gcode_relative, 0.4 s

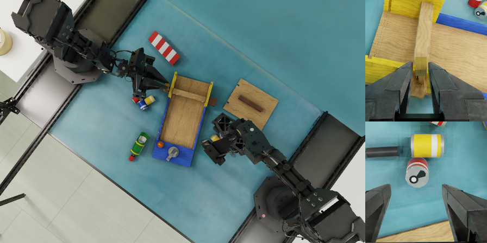R 74 -147 81, -14 4 -99, 22 98 1, 48. L 95 138 92, 32 -89 -32, -88 -41 25, 10. Camera -27 -23 1068, 5 3 -100, 59 -81 0

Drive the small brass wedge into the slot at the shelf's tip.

T1 G91 G1 X0.0 Y0.0 Z0.0 A0.0 B0.0 C0.0 S48.2
T2 G91 G1 X-4.4 Y-2.0 Z-1.2 A2.6 B-6.5 C-2.8 S0.0
